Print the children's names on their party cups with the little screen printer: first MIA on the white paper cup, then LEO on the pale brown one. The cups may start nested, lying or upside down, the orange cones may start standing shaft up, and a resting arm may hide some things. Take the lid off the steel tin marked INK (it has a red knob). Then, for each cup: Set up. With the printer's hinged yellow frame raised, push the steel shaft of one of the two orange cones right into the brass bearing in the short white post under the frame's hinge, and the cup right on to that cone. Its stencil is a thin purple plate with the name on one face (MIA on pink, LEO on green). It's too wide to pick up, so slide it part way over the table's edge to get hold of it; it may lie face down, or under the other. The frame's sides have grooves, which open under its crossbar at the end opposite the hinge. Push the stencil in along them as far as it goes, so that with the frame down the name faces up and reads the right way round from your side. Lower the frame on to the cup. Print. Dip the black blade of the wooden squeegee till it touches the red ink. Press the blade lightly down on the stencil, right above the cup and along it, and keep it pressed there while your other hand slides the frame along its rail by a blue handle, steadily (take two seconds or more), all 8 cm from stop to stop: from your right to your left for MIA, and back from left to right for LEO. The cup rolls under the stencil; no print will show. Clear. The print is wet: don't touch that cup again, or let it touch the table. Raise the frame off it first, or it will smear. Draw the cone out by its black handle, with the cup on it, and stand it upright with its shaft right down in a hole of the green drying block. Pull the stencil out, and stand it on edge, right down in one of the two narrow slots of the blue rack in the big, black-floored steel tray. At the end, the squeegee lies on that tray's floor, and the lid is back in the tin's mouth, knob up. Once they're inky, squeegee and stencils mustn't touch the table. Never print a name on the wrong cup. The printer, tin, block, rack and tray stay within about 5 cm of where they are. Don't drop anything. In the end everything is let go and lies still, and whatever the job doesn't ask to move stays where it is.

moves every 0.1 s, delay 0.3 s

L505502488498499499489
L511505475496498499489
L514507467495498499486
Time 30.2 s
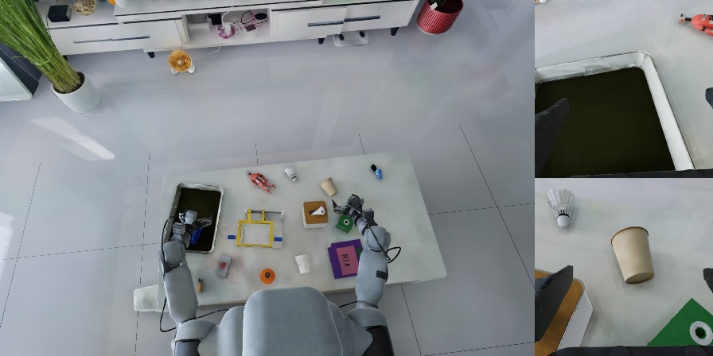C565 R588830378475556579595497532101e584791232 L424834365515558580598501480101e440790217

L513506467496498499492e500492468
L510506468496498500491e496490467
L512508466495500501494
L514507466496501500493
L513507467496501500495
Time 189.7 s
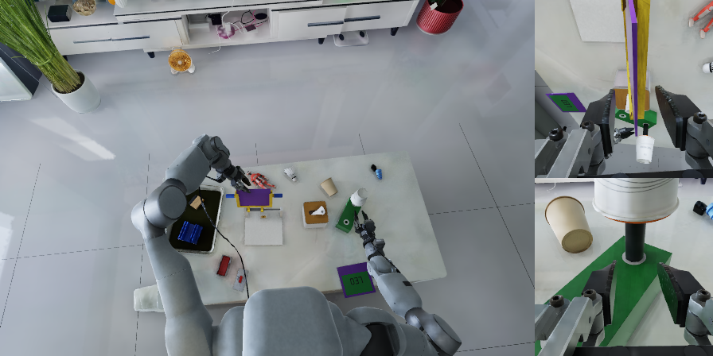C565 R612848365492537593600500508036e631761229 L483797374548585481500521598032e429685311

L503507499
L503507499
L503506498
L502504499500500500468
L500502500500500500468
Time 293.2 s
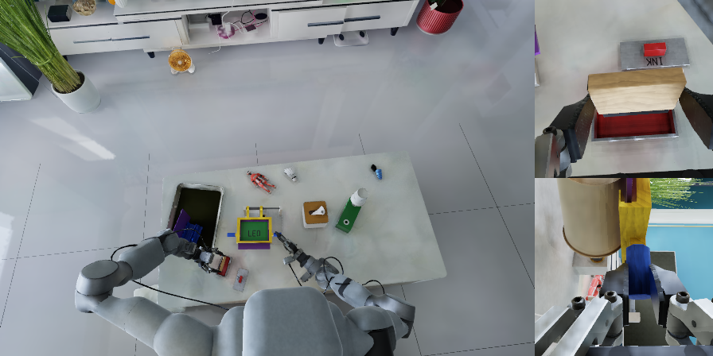C565 R510846337427500569498400498018e612779246 L451850301565574485476501403064e381722266

R500502501
R500502501
R500502501
R500502501
R500502501
R500502501
R500502500
R500502501
R500502501 L499511500500500499490
R500502501 L499520500
R500502501 L498519498
R500502501 L499515498
R500502501 L499514500
R500502501 L500514499e504514500
R500502501 L499512499e503513497
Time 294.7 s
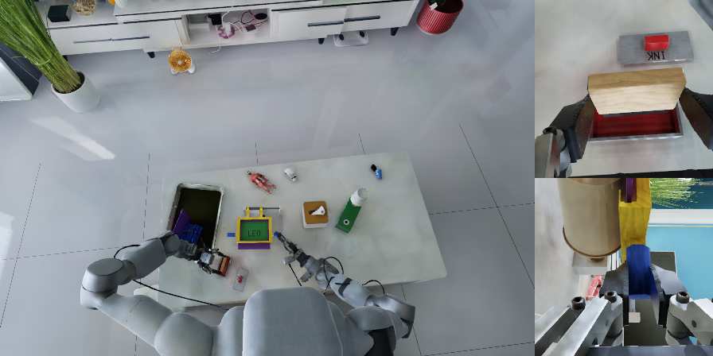C565 R510846337427500569498400498018e612779246 L451855301567573486477502403064e382725268

R500502501 L500510500
R500502501 L500506500
R500502501 L500505500
R500502501 L500506501
R500502501 L500508500
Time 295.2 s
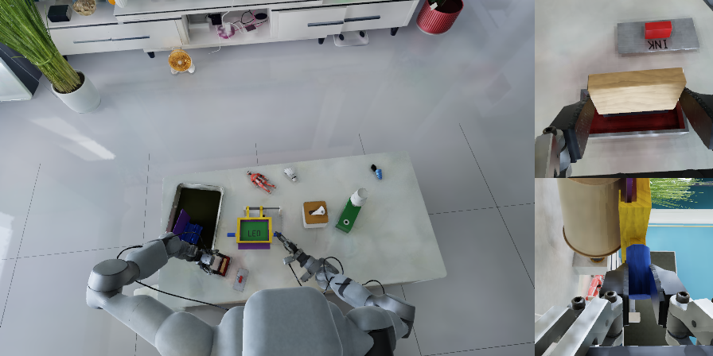C565 R510846337427500569498400498018e612779246 L450860301566573485477501403064e384729268

R500502501 L501508500
R500502501 L500506500e501508497
R500502501 L500505500e501507496
R500502501 L498505500
R500502501 L497505499
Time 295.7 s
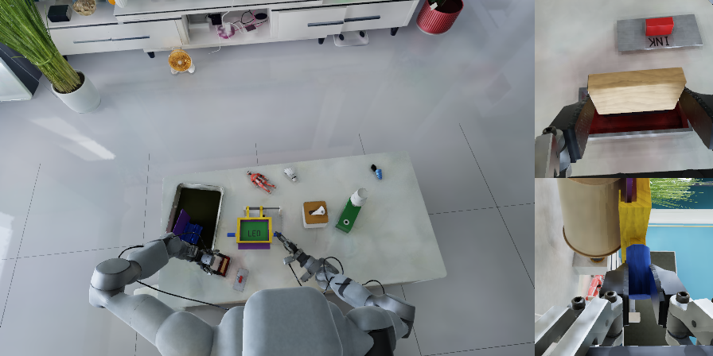C565 R510846337427500569498400498018e612779246 L451862301567573485476502403064e384730269

R500502501 L497505499
R500502501 L497505499
R500502501 L497505499
R500502501 L497505499
R500502500 L497505499
R500502501 L497505499
R500502501 L497505499
R500502501 L497505499
R500502501 L497505499
R500502501 L497491499
R500502501 L497478499
R500502501 L500466501
R500502501 L504463503
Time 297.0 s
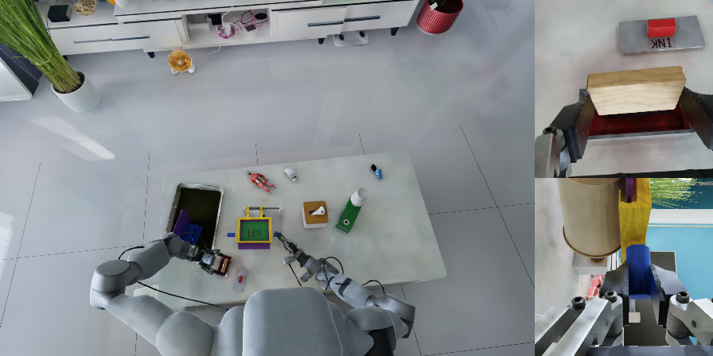C565 R510846337427500569498400498018e612779246 L451861301567573485477502403064e384731267

R500502501 L513467510500499497490e493492488
R500502501 L521473516499497496490e498500494
R500502500 L525478517499497495490
R500502501 L524479515499497495490
R500502501 L524481517499497496490
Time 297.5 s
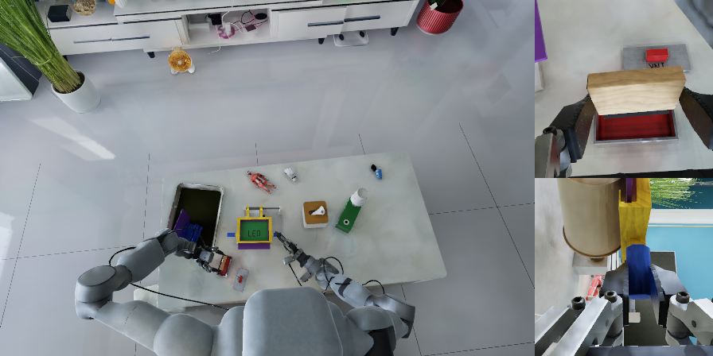C565 R510846337427500569498400498018e612779246 L454846304568572486479501402064e380724262

R500502501 L525481518500498495490
R500502501 L527482519500498494490
R500502501 L526485520500497494490
R500502501 L526488522500497495490
R500502500 L525491523500497495490
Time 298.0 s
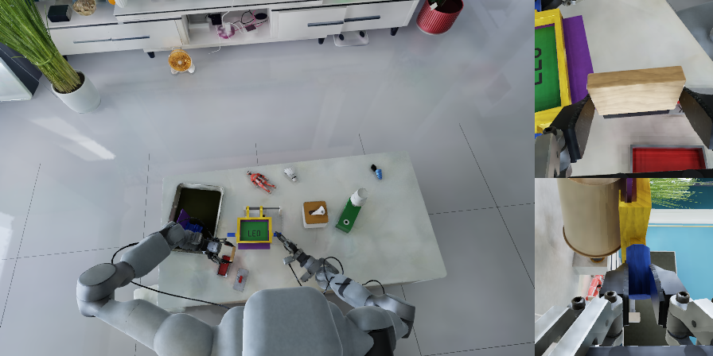C565 R510846337427500569498400498018e612779246 L465837310575566489484501401064e380725264

R500502500 L526494524500496494490e510516511
R500502501 L525496524499496493490e511519510
R500502501 L524498523499496492490
R500502501 L524500525500496492490
R500502500 L522502522500496493490
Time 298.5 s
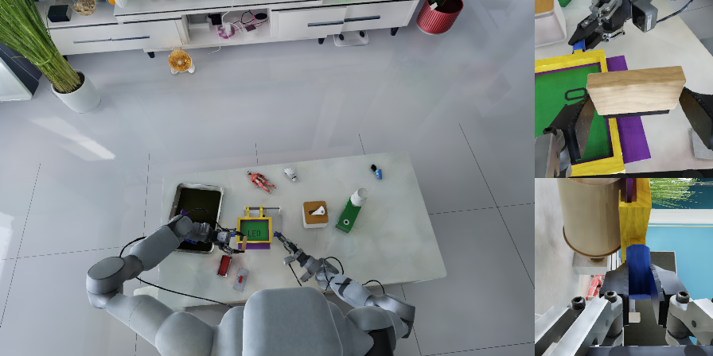C565 R510846337427500569498400498018e612779246 L478832321582557493491501400064e384729269

R500502501 L519502519500496494490
R500502501 L515501516500496495490
R500502501 L508501509500498497490
R500502501 L507501507500499497490
R500502501 L508500508500498496490e506513500
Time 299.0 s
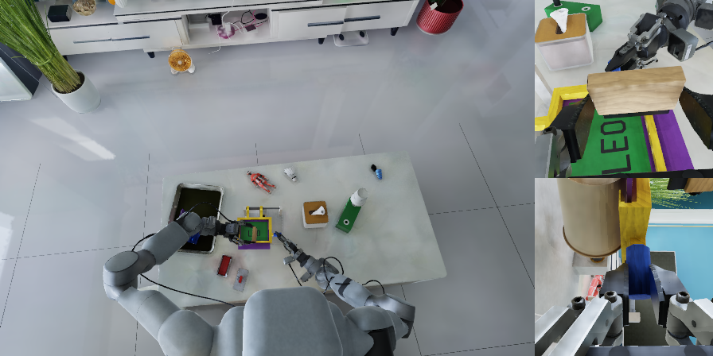C565 R510846337427500569498400498018e612779246 L490831332589545499499501400064e390738275

R500502501 L509500507500498496490e507514499
R500502501 L507501506500499497490
R500502501 L507500506500499497490
R500502501 L507500506
R500502501 L506501505499499498490
